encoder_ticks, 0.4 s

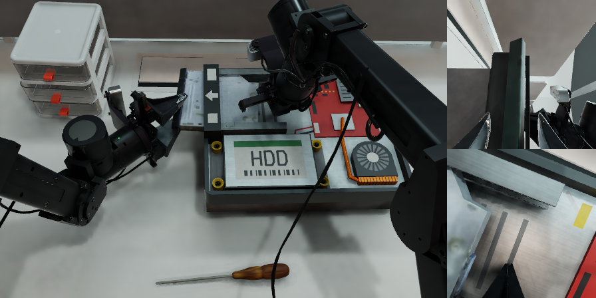R joints 22 131 125 -64 0 -1, 488 -107 107, 29 13 -95, 38 -92 -1, 0. L joints -19 122 53 68 27 -90, 479 61 116, 71 -71 -3, 5 0 100, 44. Camera -11 -3 701, 57 -1 -82, 0 -100 2
2294,3541,3469,1321,2045,2041,0,1836,3437,2656,2822,2353,1029,44

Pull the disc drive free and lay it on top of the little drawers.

2292,3570,3461,1303,2063,2047,0,1820,3468,2716,2798,2335,1037,0
